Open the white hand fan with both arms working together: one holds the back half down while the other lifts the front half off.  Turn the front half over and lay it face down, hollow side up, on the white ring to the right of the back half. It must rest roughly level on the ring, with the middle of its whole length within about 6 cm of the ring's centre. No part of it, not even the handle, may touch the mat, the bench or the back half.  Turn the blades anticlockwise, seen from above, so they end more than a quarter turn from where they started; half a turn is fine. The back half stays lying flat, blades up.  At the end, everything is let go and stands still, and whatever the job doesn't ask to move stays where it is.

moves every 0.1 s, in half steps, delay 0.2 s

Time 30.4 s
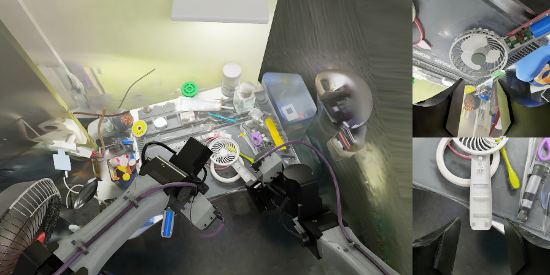C565 R531696310452557567581499559057 L480688308504598520434518427043

R517492399494502501500
R484496364494506501500
R451512343490508503500
R412532356492516505460
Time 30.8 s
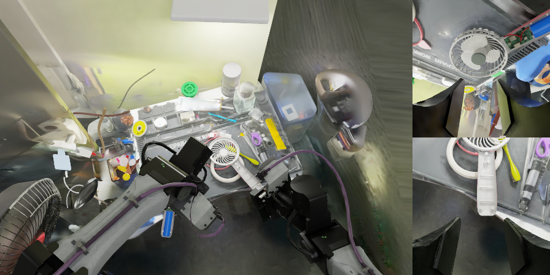C565 R531688300450550571580496560057 L480688308504598520434518427043

R405542387495534506460
R395542439505550508472 L500502502
R387526484517560515495 L500504504
R365490531531564531500 L499512506
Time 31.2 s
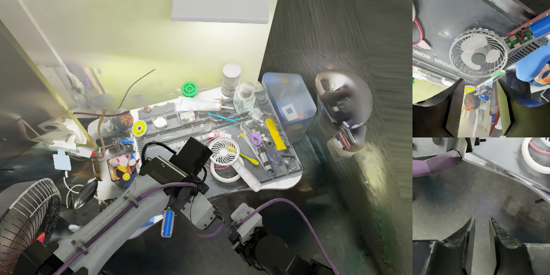C565 R508692273443552563573497568017 L480688308504598520434518427043

R341458551540558546500 L499518510
R346456559534546547500 L501528514
R368474559525536538500 L498540518
R410496561516526527500 L501550516
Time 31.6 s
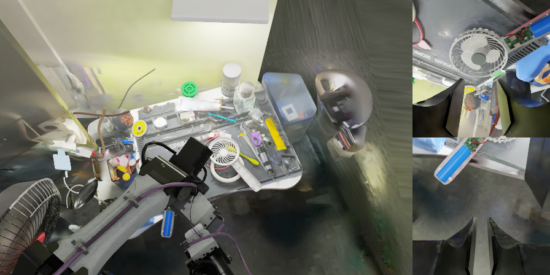C565 R485695276456541580586492551015 L480688308505598520434518427043

R437514559510518519500 L499558516
R472522548507512511500 L497558516
R492522545505512506500 L497554516
R503522530504508502500 L497550516
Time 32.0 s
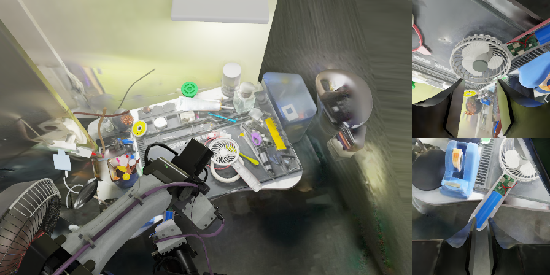C565 R471695282458532585590499545015 L481693309504598520433518428043

R504526518 L497546514
R509532513500504498500 L495540512
R513538511499504494500 L493534509
R515542509499504494500 L493528507
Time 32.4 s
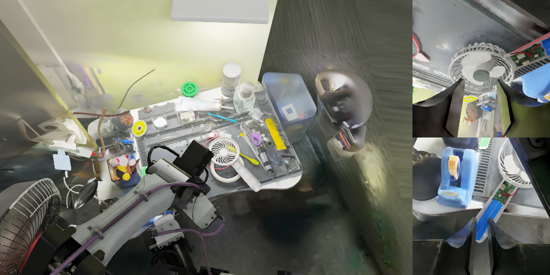C565 R470696284459530586590500543015 L481697311505598520433518428043

R517546508499502492500 L492528505
R515540507499502494500 L492528503
R515532507 L492528503496496502500
R515528509 L490528503496496502500
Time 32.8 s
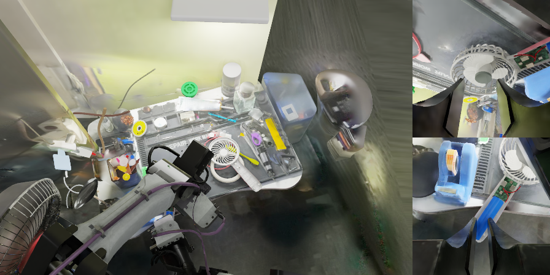C565 R470699284459531586590498543015 L481697311505598521433519429043

R517528508 L490528503496496502500
R517528508 L490526503
R517530508 L490526503
R517530508 L490526503
R517530508 L490526503
R517530508498504496500 L490526503
R517530508498502496500 L492524501
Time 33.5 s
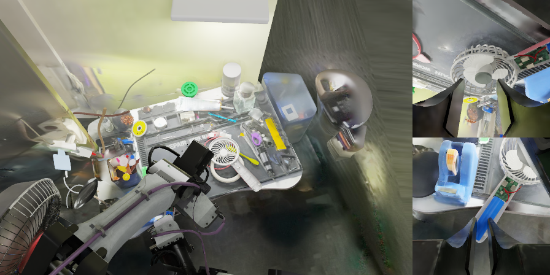C565 R470699284459531586590499543015 L481697312505598521433519428043

R518528506499502494500 L496514500
R516522505 L502504500
R516522503
R516522503
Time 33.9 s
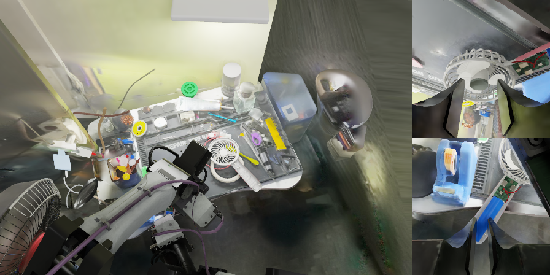C565 R470700285459531586590499543015 L480700312504598520434517427043

R516524503
R516524503
R516522503
R516524503
R516524503
R516522503
R516524503
R516522503
R516524503
R516522503
R516522503
R516524503
R516522503
R516522503
R516522503
R514526503 L500502500500500500491
R512530503 L500502500500500500491
R512526503 L500500500500500500476
R514528503499502494500 L500500502500500500481
